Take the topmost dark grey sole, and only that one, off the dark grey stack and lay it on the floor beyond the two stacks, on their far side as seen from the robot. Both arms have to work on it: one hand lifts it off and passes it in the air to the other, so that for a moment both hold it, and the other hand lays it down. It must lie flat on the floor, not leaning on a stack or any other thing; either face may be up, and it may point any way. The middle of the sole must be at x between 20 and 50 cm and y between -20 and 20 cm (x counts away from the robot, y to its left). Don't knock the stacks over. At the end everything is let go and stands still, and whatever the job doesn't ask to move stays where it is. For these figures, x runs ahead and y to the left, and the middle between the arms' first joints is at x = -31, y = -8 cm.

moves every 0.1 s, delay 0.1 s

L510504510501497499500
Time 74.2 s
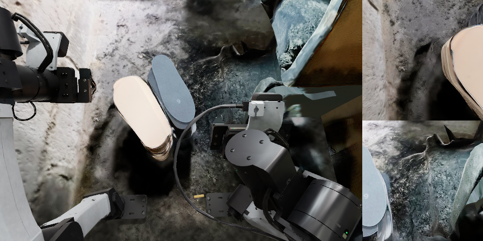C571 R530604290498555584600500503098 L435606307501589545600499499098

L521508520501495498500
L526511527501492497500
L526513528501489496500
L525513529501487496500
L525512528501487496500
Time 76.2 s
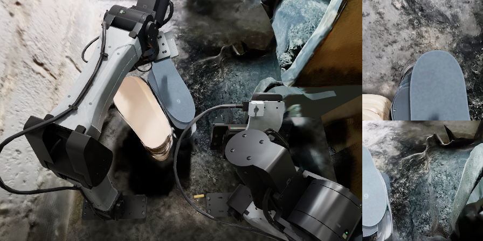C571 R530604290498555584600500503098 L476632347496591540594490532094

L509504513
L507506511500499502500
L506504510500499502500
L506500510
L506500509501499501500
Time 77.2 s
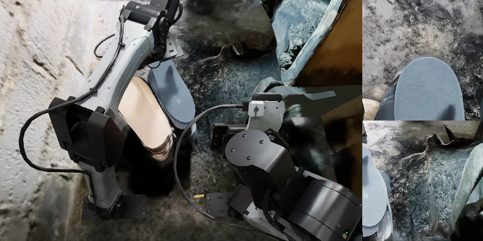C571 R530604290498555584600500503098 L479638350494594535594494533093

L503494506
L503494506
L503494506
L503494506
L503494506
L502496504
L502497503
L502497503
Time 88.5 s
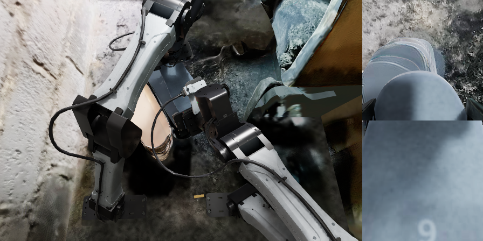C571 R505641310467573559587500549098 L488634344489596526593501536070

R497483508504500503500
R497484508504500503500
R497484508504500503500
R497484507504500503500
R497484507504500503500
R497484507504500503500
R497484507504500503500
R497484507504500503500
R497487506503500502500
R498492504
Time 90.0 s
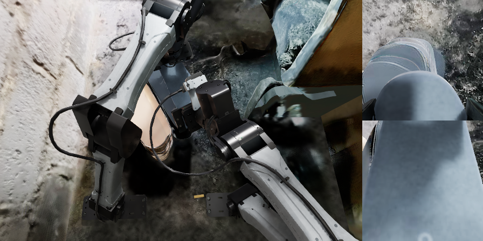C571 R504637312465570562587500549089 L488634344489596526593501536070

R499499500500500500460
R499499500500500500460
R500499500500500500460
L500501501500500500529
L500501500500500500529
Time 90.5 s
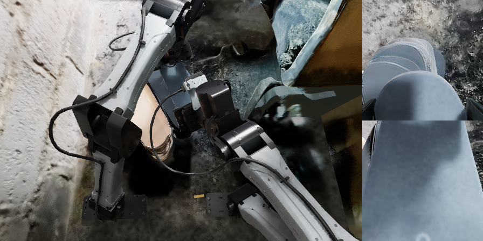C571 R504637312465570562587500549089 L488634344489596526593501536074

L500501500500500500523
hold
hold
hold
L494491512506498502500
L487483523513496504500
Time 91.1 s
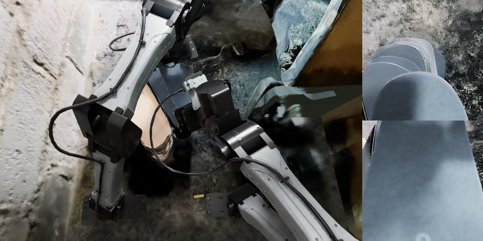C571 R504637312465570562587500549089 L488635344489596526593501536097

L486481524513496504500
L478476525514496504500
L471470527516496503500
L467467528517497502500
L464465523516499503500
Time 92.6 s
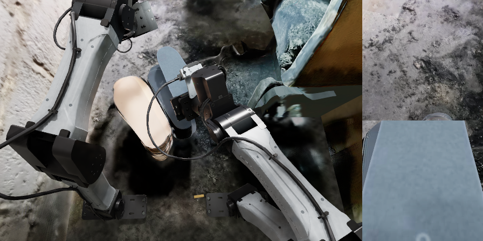C571 R502638323467573560589501547089 L458614356486578561593489535097

R490498542500502500490 L482492459494512503500
R494499528 L489495472496510502500
R495499529 L489496473496510502500
R494498533501501500490 L487499469495510502500
R491499541500502499490 L483497462494511502500
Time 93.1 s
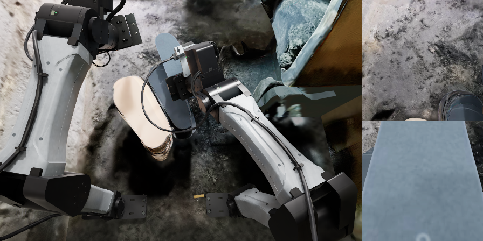C571 R498638339469574560590501544089 L450612341489581557596494526097

R494501528 L488494472496509501500
R495502528 L489494472497510501500
R496501532499502499490 L488498469495511501500
R494502540499503499490 L484499461494512502500
R497505527 L491496474497510501500
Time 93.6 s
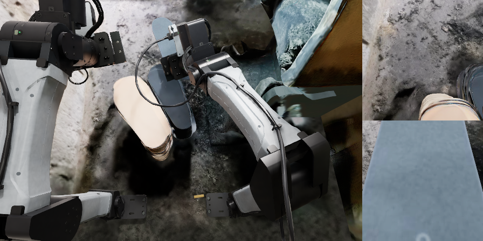C571 R495638353471574560591501542089 L443609328491584554598498519097

R497506526499502499490 L491495473497511501500
R497505530498503498490 L489498469495511501500
R495505538499503499490 L484499462494512501500
R498507526499503499490 L492496474497510501500
R498513526498503499490 L500498488499509500500
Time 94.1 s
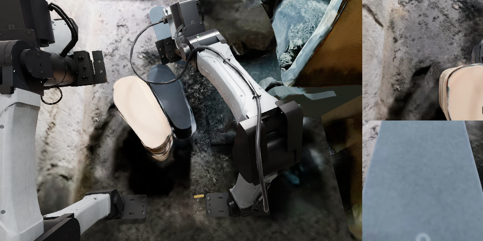C571 R492639365472575559591501541089 L436607316493586551599501512097

R496516530498503498490 L505502497498507499500
R495517533499503499490 L503504498497505499500
R496526530498503498490 L502503499498503499500
R496530529498503499490 L502503499498503498500
R497528527499503499490 L502503499498502498500
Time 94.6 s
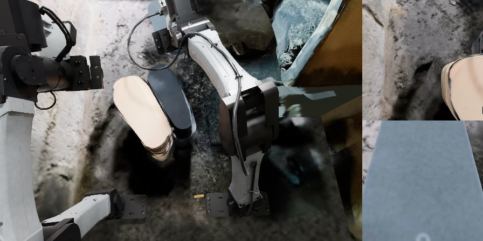C571 R488645376473576559591501541089 L437607316495586551600501509097

R497533524 L502503500498502498500
R496534525 L502503500498502499500
R496534524 L502503500498502499500
R496537524 L502503500498502499500
R497537523 L502503500498502499500
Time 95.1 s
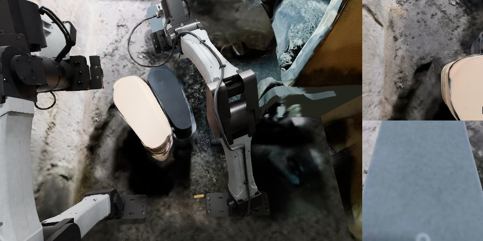C571 R485660386474577558592501540089 L437607316495586551600501509097

R497533522 L502503500498502499500
R499526516 L502503500498502499500
R501521512 L501502501
R502518510 L501501501
R502518509 L500501502
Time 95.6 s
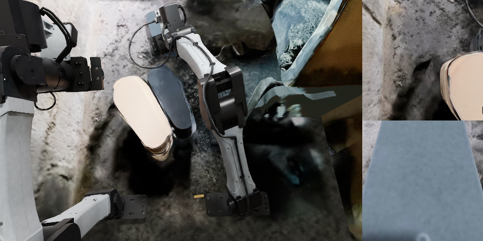C571 R483668390474577558592501540089 L438608315496586550600501507097

R503519508 L500501502
R503518506 L500501502
R503516506 L500500502
R503514506 L500500502
R503514506 L500500502
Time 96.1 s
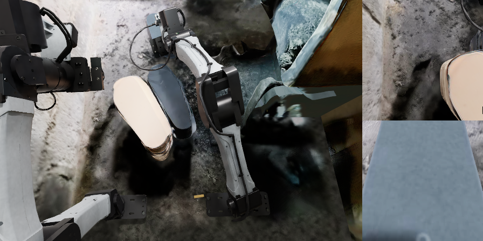C571 R482673392474577558592501540089 L438608315496587550600501507097

R504515506 L499500502
R504513505 L499500502
R504510504 L499500502
R504507504 L500499502
R504506503 L500499502
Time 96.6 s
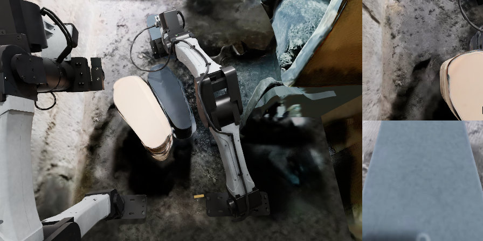C571 R482675393474577558592501540089 L438608315496587549600500507097

R504506502 L499499502
R504506502 L499499502
R504506502 L500499502
R504506502 L500499502
R504505502 L499499502
R504506502 L499499502
R503505501 L500499502
R503505501 L500499502
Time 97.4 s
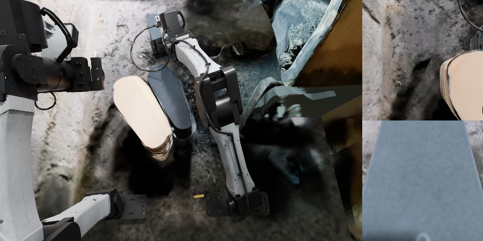C571 R483676393474577559592501539089 L438608315496587549600500507097

R503505501 L499499502
R503505501 L499499502
R503505501 L500499502
R503505501 L500499502
R503505500 L499499502
R503504500 L499499502
R503505500 L500499502
R503505500 L500499502
R503505500499501499514 L499499502
R503504500499501499510 L499499502
R503504500499501499509
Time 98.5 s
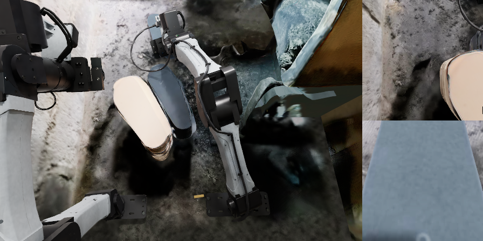C571 R483676393474576559592501539097 L438608315496587549600500507097

R502505499 L499499502
R502507498 L499499502
R502507497 L500498501
R499494505504500502500 L500498501
R496480512509500504500 L500497501
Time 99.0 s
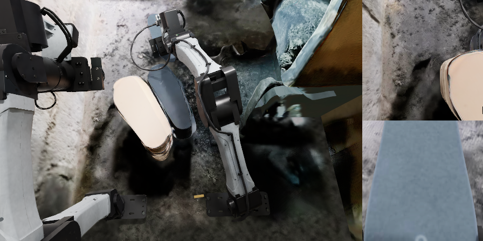C571 R483674395474575561592500539098 L437609315497587549600500507097

R494470516513500505500 L500497501
R494465515513500505500 L500497501
R494460515514500506500 L500497501
R493455516515500506500 L500497500
R493450517516500506500 L500497500
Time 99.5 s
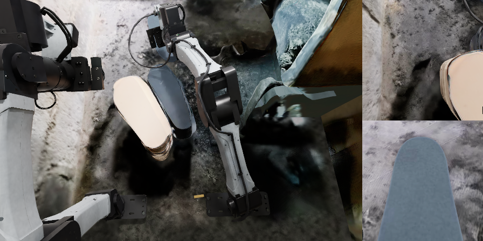C571 R479664404469558575592500539098 L437608316497587549600500507097

R492445519517500507500
R495458512512500505500
R498477504506500502500
R500494499
R500496498
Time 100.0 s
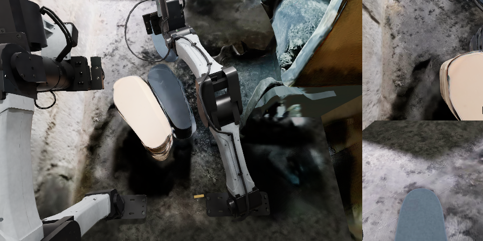C571 R477651409466545583592500539098 L437608316497587549600500507097

R500495498
R500495498
R500496498
R500495498
R500495498
R500495498
R500495498
R500495498
R500496498
R500496498
R500496498
R500496498
R500496498
R500496498
R500496498
R500497498
R500496498
R500496499
R500495499
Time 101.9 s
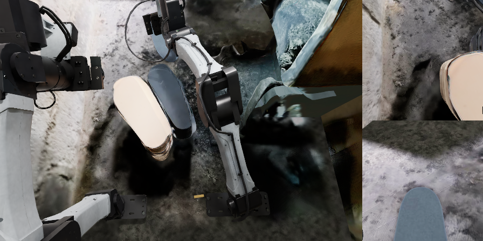C571 R477651409466545582592499538098 L437608316497587549600500507097

done
